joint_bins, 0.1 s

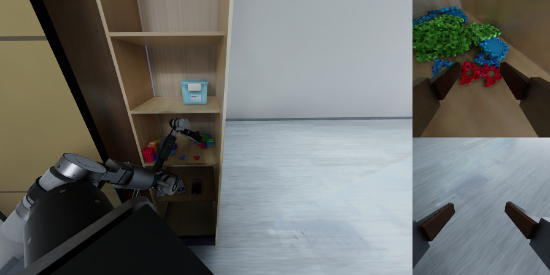R joints 111 -76 -85 -78 17 52 -8, 703 -486 -211, 75 -1 -66, -2 -100 0, 74. L joints -128 -75 79 -88 -23 86 11, 793 663 41, 68 -12 -72, -7 -99 10, 55. Torso joints 494. Base. Head 40 29. Camera 113 35 584, 67 57 -48, 64 -77 -1

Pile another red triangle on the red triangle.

128 128 128 128 128 128 128 255 127 129 128 130 127 128 129 193 128 128 128 128 128 128
